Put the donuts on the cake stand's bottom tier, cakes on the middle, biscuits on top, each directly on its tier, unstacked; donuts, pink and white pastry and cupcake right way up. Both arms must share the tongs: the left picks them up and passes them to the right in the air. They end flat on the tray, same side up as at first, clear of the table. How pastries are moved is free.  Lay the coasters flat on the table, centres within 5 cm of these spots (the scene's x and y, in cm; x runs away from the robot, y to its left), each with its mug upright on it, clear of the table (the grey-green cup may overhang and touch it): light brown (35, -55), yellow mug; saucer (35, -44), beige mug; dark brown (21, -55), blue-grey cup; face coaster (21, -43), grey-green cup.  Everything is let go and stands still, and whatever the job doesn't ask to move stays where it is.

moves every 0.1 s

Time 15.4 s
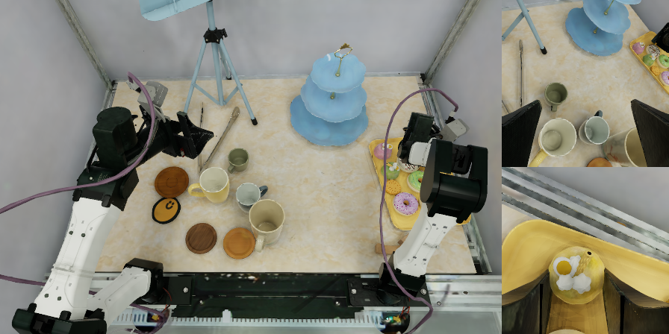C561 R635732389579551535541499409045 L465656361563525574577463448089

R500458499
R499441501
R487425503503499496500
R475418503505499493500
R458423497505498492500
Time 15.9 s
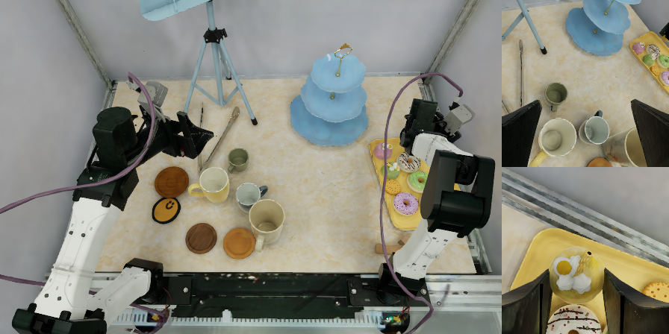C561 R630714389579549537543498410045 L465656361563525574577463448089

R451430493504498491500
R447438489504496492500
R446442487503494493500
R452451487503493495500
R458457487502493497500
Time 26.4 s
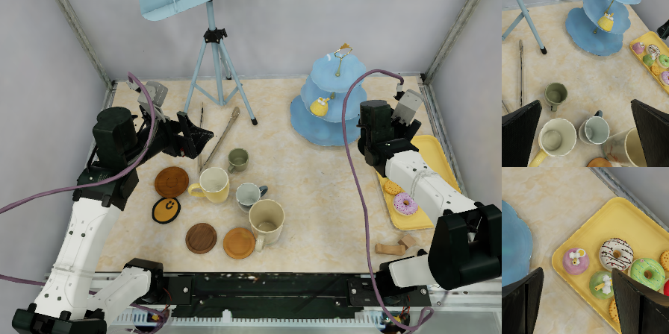C561 R592694384562542566574497433065 L465656361563525574577463448089

R524524484497505505500
R517524484497505506500
R513525484498505507500
R509529485498504506500
R508534485497504506500
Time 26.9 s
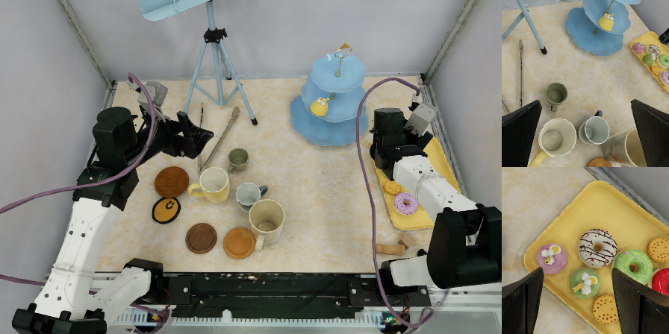C561 R600702379565548559569496427065 L465656361563525574577463448089

R504533489498502504500
R502530494500502504500
R499523497501501503500
R498521499502500502500
R498518500503500502500
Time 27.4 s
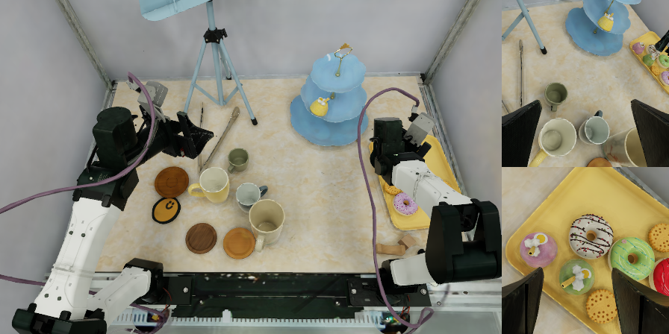C561 R601710377565552556567496426065 L465656361563525574577463448089

R499516500503500501500
R499515500
R499514500
R499513499
R499515498
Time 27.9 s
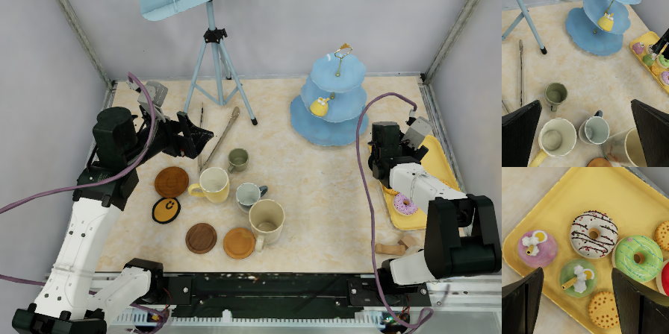C561 R601714377564551557568497426065 L465656361563525574577463448089

R499515498
R499514498
R499511498
R499508498
R499506498
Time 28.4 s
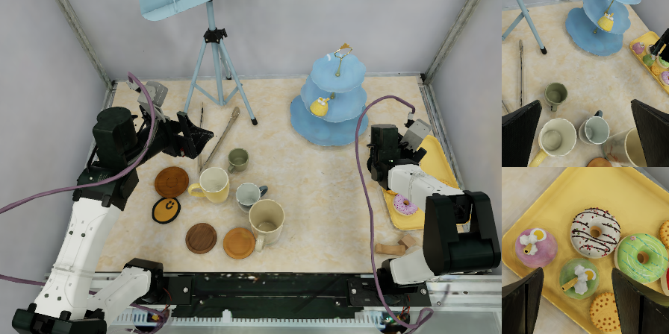C561 R601717377564551557568497426065 L465656361563525574577463448089

R499506497
R499506497
R499503498
hold
R499502499
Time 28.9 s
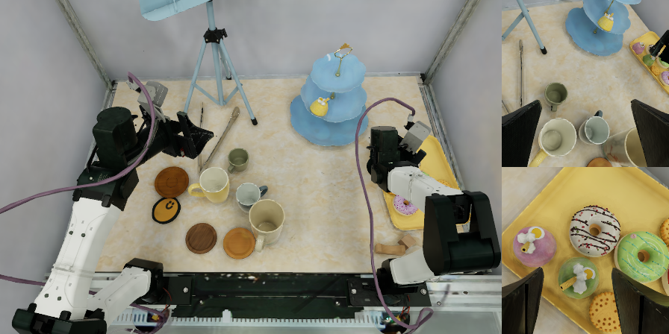C561 R601718377564550557567498426065 L465656361563525574577463448089

R499502499
R499502499
R499502499
R499502499
R499502499
R499502499
R499502499
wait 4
R499505499
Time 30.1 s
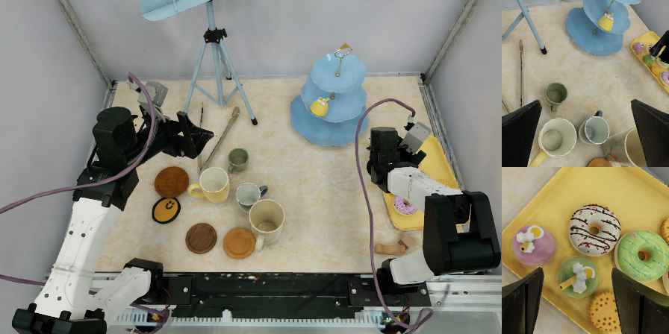C561 R601718377564551557567498426065 L465656361563525574577463448089

R499510499
R499516499
R500518500
R499511502
R499508503
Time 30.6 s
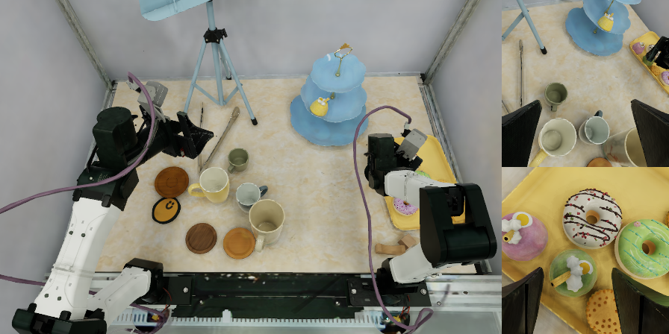C561 R601725375565552556567496426065 L465656361563525574577463448089

R499505504
R500504504
R499506502
R499505503
R500505502
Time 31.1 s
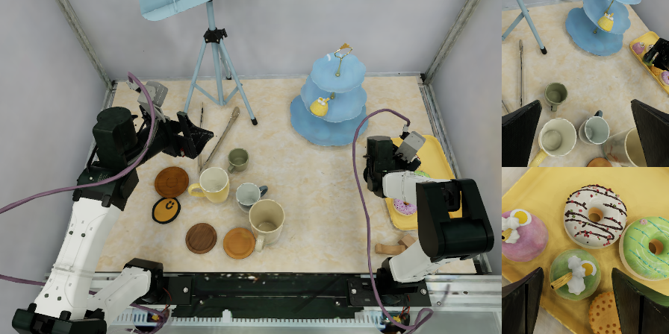C561 R601727376565551557567498426065 L465656361563525574577463448089

R500506502
R499506502
R499505502
R500502502
R500499502
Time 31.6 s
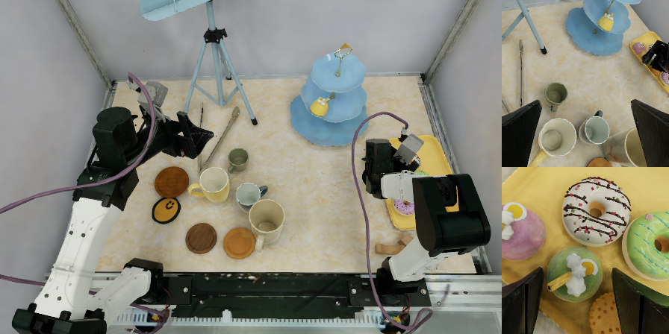C561 R601731376565551557567498426065 L465656361563525574577463448089

R500498502501500500495
R500498502501500500495
R500498501500500500492
R500499501500500500492
R500499501500500500492
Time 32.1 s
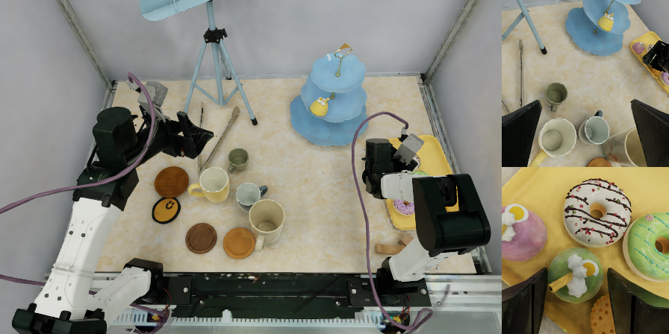C561 R601730376564551557567498426055 L465656361563525574577463448089

R500499501500500500492
R500499501500500500492
R500499501500500500492
R500499501500500500492
R499499501500500500492
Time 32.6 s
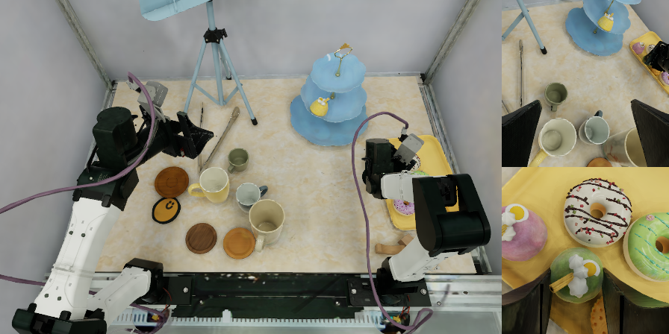C561 R601730376564551557567498426045 L465656361563525574577463448089

R499499501500500500492
R500499501500500500495
R500499501500500500495
R500498501500500500506
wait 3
R500487501
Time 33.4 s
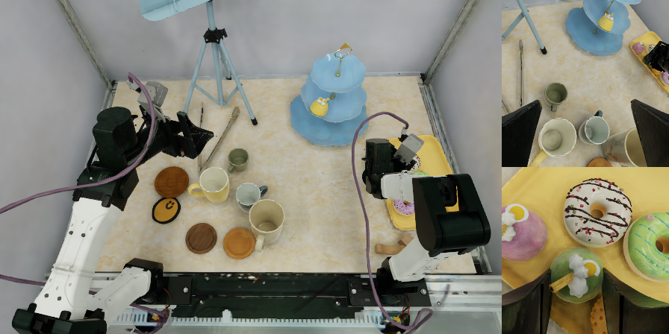C561 R601730376564551557567498426044 L465656361563525574577463448089

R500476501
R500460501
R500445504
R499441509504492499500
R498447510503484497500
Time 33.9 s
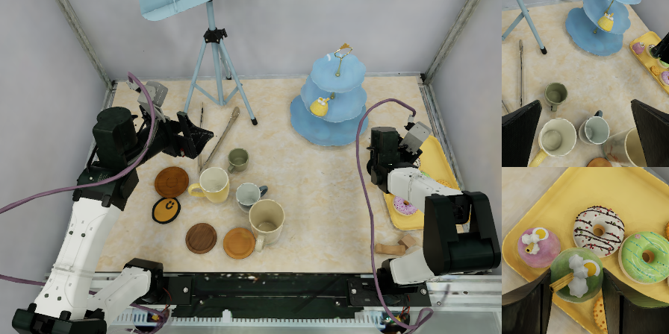C561 R600718378564550559568501426044 L465656361563525574577463448089

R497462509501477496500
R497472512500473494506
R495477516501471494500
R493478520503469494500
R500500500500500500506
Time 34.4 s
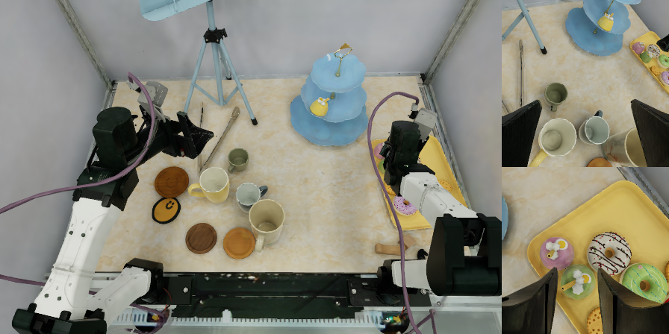C561 R600707382546547575585500447037 L465656361563525574577463448089

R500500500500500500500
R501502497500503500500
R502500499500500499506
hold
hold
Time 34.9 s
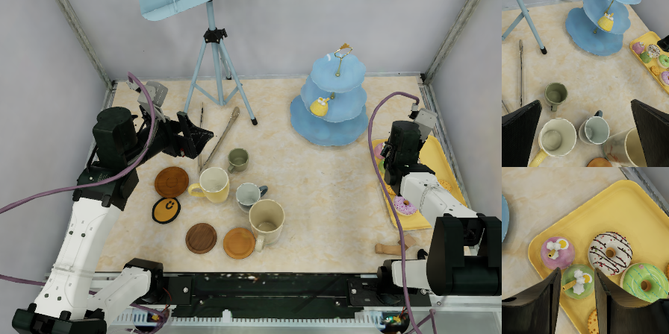C561 R600708381547548574584501446031 L465656361563525574577463448089

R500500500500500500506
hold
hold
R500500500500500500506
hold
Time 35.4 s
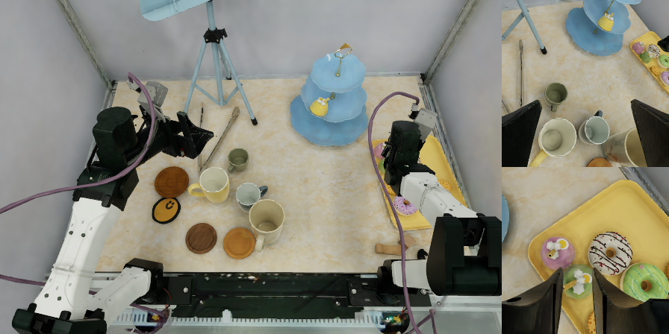C561 R600708381547548574584501446026 L465656361563525574577463448089

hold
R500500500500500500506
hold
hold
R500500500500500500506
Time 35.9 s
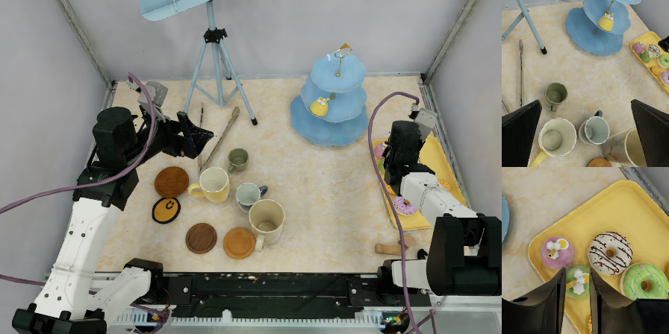C561 R600708381547548574584501446021 L465656361563525574577463448089

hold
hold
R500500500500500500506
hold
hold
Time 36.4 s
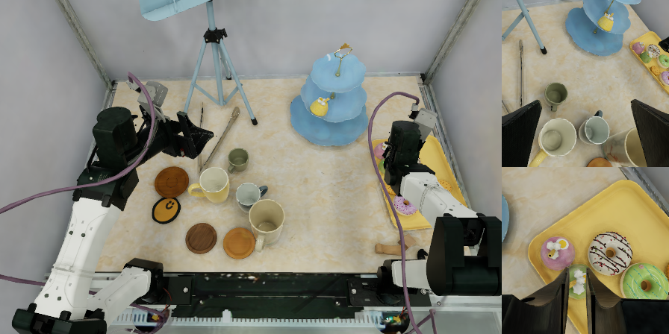C561 R600708381547548574584501446015 L465656361563525574577463448089

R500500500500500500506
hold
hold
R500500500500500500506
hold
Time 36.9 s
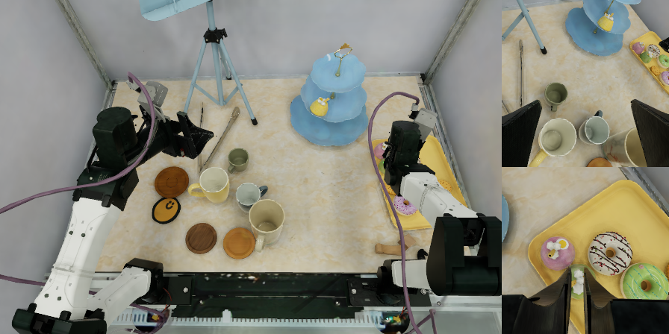C561 R600708381547548574584501446010 L465656361563525574577463448089

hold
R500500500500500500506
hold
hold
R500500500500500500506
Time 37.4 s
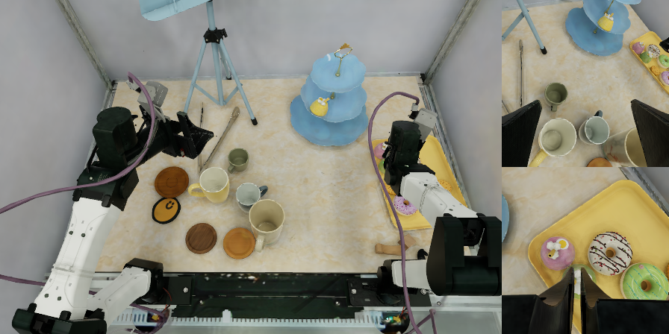C561 R600708381547548574584501446005 L465656361563525574577463448089

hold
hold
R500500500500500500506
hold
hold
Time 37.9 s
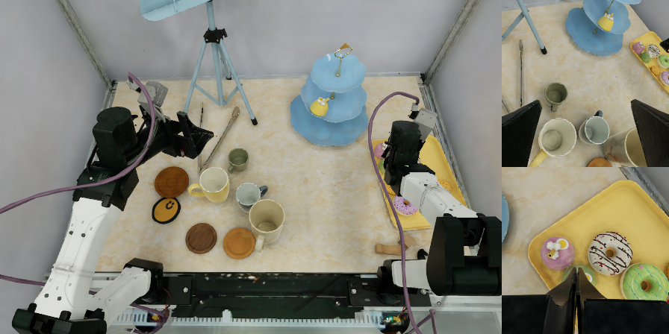C561 R600708381547548574584501446000 L465656361563525574577463448089

R500500500500500500506
hold
R500488500
R500476500
R500471500499504501514
R500464502499507502506
R500472500498511503530
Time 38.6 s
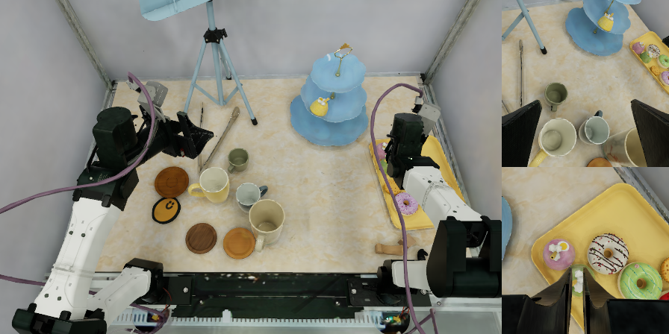C561 R600702382548550572583501444010 L465656361563525574577463448089

R500485495496514503523
R500498492494514502540
R501506491494514502526
R503511492495513501530
R503512494496513501515
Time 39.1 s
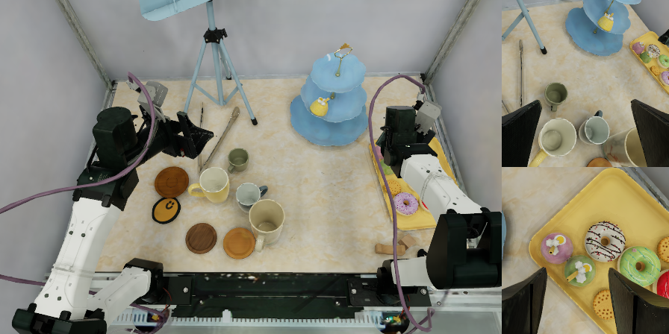C561 R599704380554557562575500434062 L465656361563525574577463448089

R503513497498511501508
R503513500498510501500
R503512501500508500500
R503513501500507499500
R502508501501505499500
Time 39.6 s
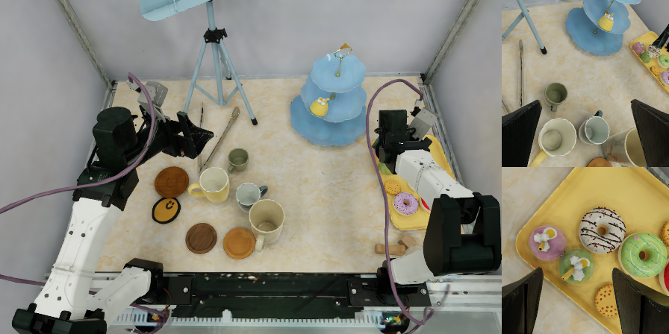C561 R599711379557561554569499428066 L465656361563525574577463448089

R502509501502504498500
R502510500502503498500
R502510500501503498500
R502511500500502497500
R502509500501502497500
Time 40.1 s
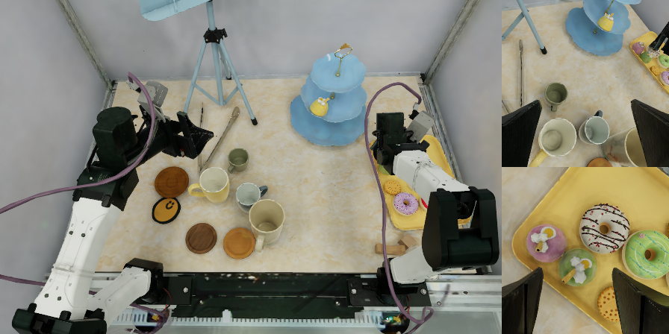C561 R599715380558562554568500427066 L465656361563525574577463448089

R502508499501502497500
R502509499501502497500
R502508500501502497500
R502508499501502497500
R502506499501502497500
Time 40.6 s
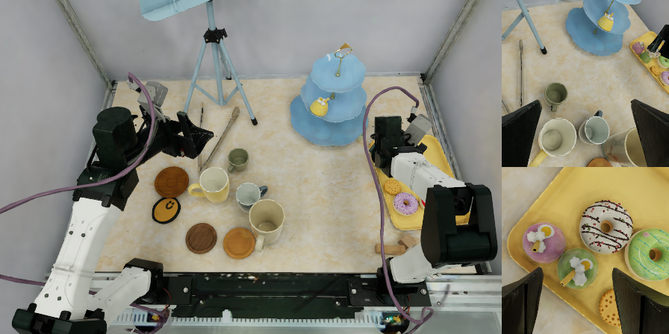C561 R599718380558561554568500427066 L465656361563525574577463448089

R502503499501502497500
R502501499501501497500
R502501498
R502501498
R502500498
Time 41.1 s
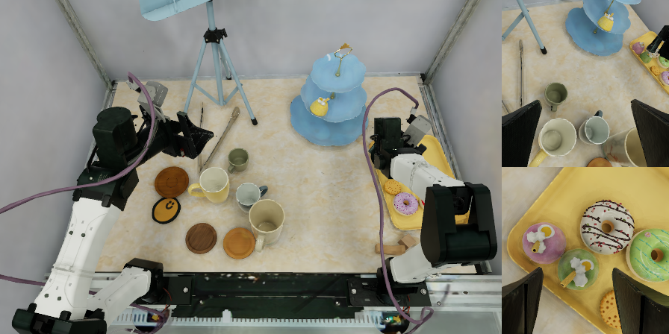C561 R599719380558561554568500427066 L465656361563525574577463448089

R502500498
R502500498
R502500498
R502500498
R502500498
R502500498
R502500498
R502500498
hold
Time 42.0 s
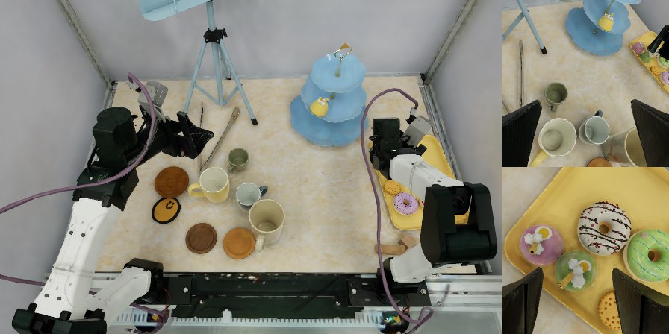C561 R600718380560559554567499426066 L465656361563525574577463448089

hold
hold
hold
R499506500
R499512501
R499518501
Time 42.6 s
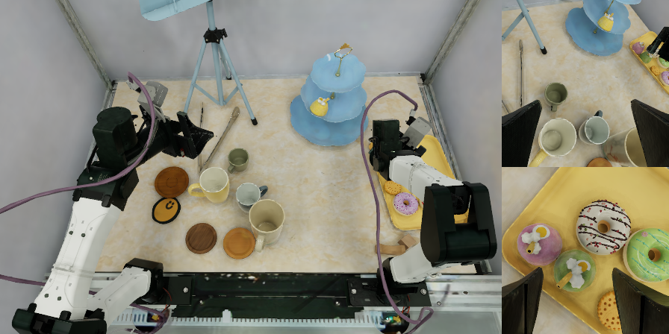C561 R600720379560559553567499426066 L465656361563525574577463448089

R498521502
R498515502
R499511503
R499509504
R500508504
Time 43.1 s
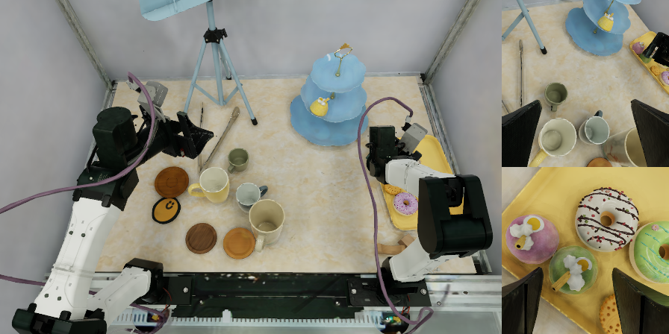C561 R600726379560560553567498426066 L465656361563525574577463448089

R500509503
R500508503
R500507502
R500509502
R500509501
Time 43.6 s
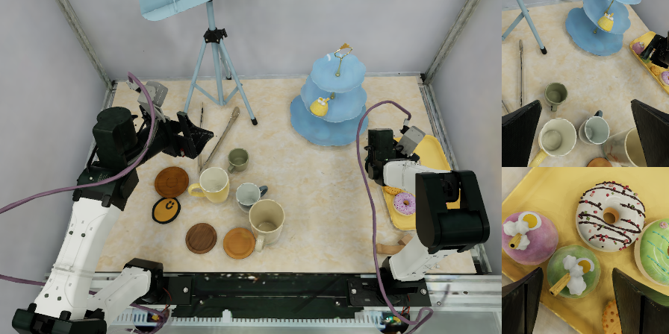C561 R600730379560559553567498426066 L465656361563525574577463448089

R500508501
R500505501
R500502502
R500501502
hold
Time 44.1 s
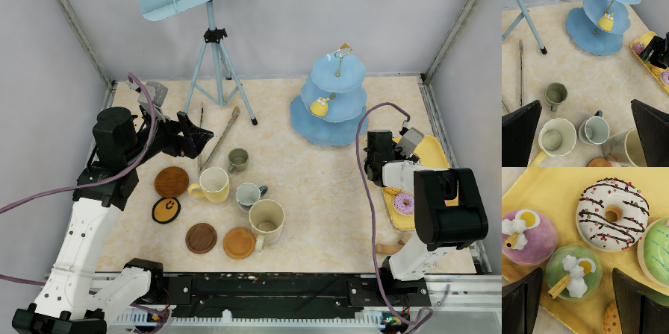C561 R600731379560559554567499426066 L465656361563525574577463448089

R500501501499500501495
R500501500499500501495
R500501500499500500492
R500501500499500500492
R500501500499500500492
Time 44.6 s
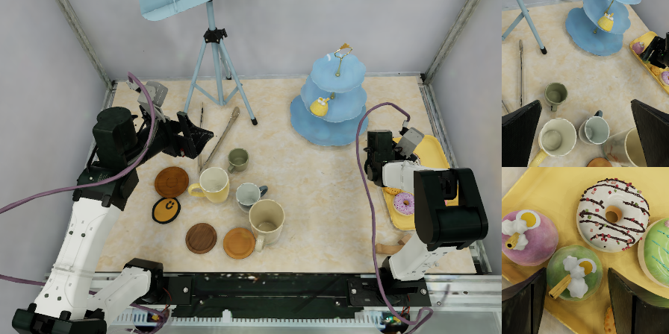C561 R600731379560559554567499426056 L465656361563525574577463448089

R500502500499500501492
R500501500499500501492
R500501500499500500492
R500501500499500500492
R500501500499500501492
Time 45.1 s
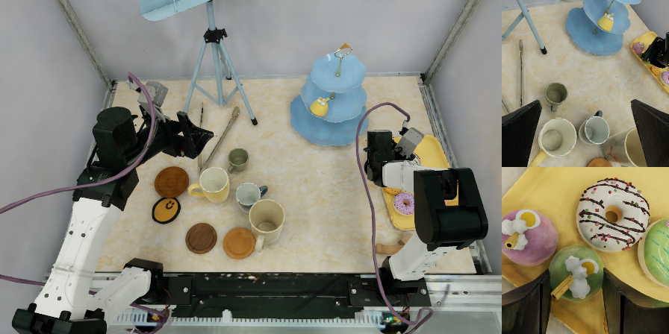C561 R600731379560559554567499426045 L465656361563525574577463448089

R500501500499500501492
R500501500499500501495
R500501500499500500495
R500501500499500501506
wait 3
R500489500
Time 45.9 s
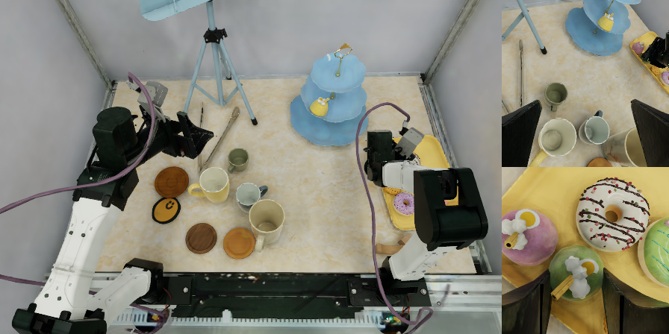C561 R600731379560559554567499426045 L465656361563525574577463448089

R500476501
R499462501
R499449503
R498443508504493499500
R498446510505487498500
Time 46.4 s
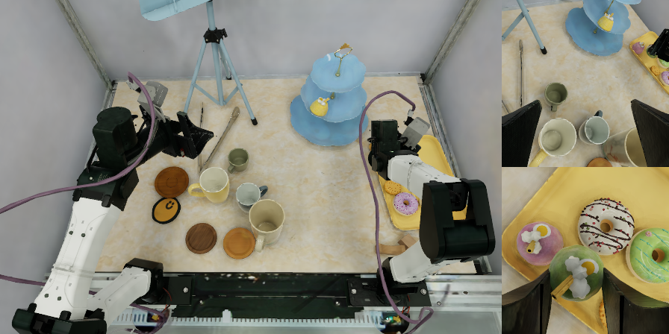C561 R600721380560559553567498426045 L465656361563525574577463448089

R497459510504479497500
R495467513504474497500
R495472517506471498500
R493476519507469498500
R491478522508468498500
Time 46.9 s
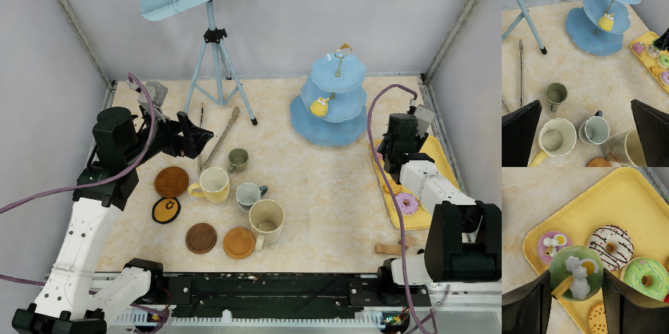C561 R600710383545556569585497447045 L465656361563525574577463448089

R489476525509467498500
R487472531510466499500
R486468534510465499500
R486462541510465500500
R485456549511465500500
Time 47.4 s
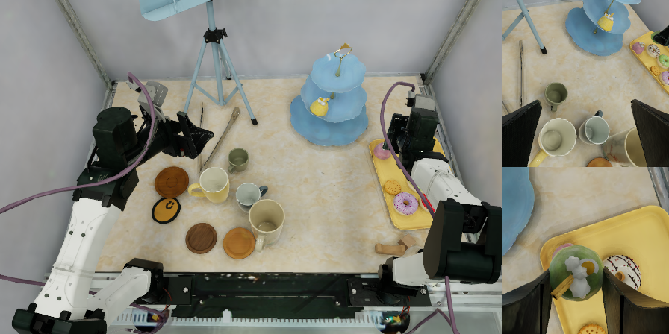C561 R599706391520554582597498477045 L465656361563525574577463448089

R484454550512465500500
R482458544510464500500
R482462538509464501500
R481462536509464502500
R481463532510465502500
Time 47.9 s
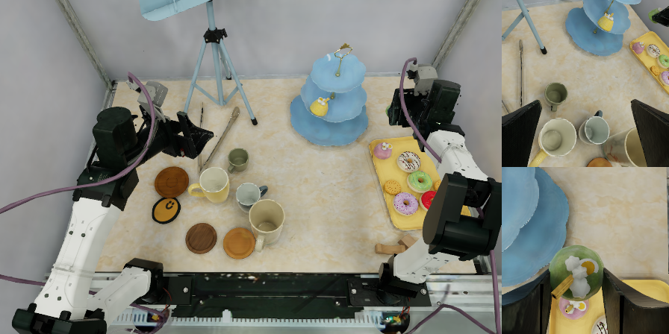C561 R597694407490547588599500511045 L465656361563525574577463448089

R480463528510465503500
R480466523511465504500
R481468520511465504500
R481472515511465505500
R480475511511465506500
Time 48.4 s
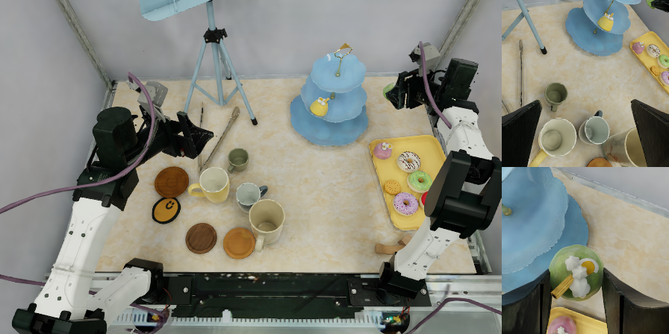C561 R595687417459539583590501544045 L465656361563525574577463448089

R480478506511465507500
R481480503511465507500
R482483500510467507500
R482485497509470508500
R482487494508474508500
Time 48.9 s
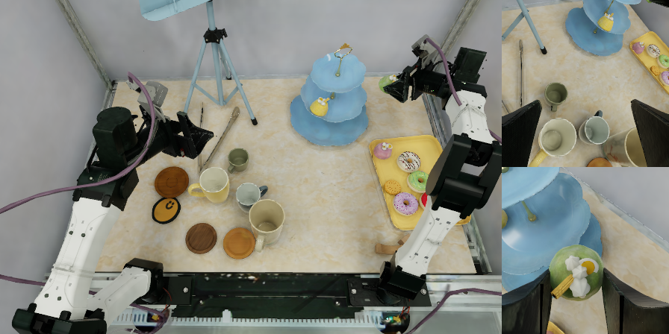C561 R591685422434530568572501569045 L465656361563525574577463448089

R482488493507477508500
R483489495506480507500
R483489496506482507500
R481493498505485507500
R477496498505487507500
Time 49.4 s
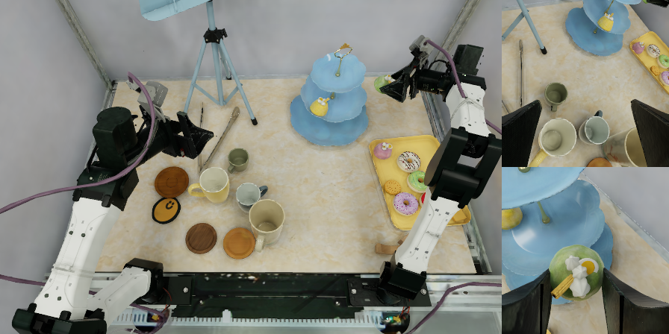C561 R589687423423526558561502579045 L465656361563525574577463448089

R478495499504490506500
R477494501505491505500
R474498503504491505500
R472505505503491504500
R470513506501491504500
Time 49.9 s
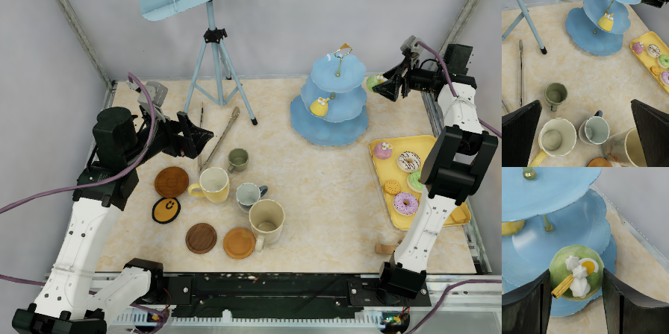C561 R583689426420524555556499583045 L465656361563525574577463448089

R469516506499491504500
R476511504499492504500
R482508503500494503500
R486503503502495502500
R489497503503495502500
